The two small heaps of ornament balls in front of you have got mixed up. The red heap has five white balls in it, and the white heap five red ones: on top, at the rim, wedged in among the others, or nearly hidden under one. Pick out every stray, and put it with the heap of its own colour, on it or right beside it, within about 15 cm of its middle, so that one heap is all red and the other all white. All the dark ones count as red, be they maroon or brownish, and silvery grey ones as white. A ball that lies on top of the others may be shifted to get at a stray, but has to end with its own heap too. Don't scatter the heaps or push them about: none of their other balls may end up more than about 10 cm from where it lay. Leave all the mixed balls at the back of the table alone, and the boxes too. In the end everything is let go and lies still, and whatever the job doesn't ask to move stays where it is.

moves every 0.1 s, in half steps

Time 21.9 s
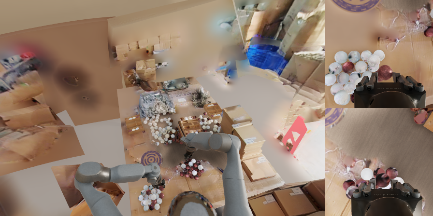C545 R546811403500600500573500568036e575667352 L492807345516599501598484507036e401690323

R497500504500494500490 L530502510497498494490
R497500506500494500490 L530502510
R497500504500494500490 L530502510500498496490
R497500506500494500490 L530502510
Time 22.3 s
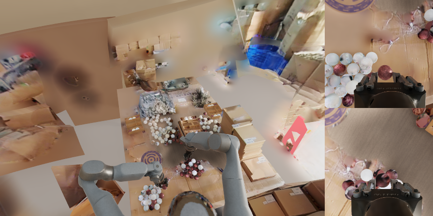C545 R545811404500600500570500572036e574667353 L498808347519598500598481509036e404691326

R497500506500492500490 L529502508500498496490
R497500506500492500490 L530502510499498494490e511516509
R497500504 L527504509
R497502506500494500490 L530502510500498496490
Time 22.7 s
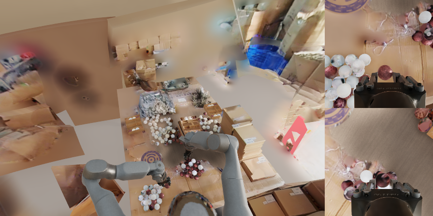C545 R544811405500600500566500575036e573668353 L503808349522598500597478510036e407694328

R497502506500492500490 L532500510499498494490
R497502506500494500490 L530502510
R497500506500494500490 L530502510500498496490
R497500504498494500490 L530502510
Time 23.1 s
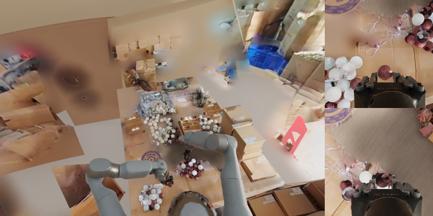C545 R543811407500600500562500578036e572669353 L509808352524597501596476511036e410695330

R497500504500494500490 L529502508500498496490
R497502506500494498490 L529502508499498494490
R497502506500494498490 L530502510499498494490
R497502506500494500490 L530502510
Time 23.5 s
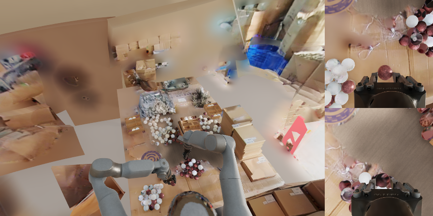C545 R542811408500600500558500581036e570670353 L514809354527596501596473512036e412698332

R499502506500492500490 L532502510500498496490
R499502506500492500490 L530502510500496496490
R497502504500494500490 L530502510500496496490
R497502504500494500490 L529502508500498496490
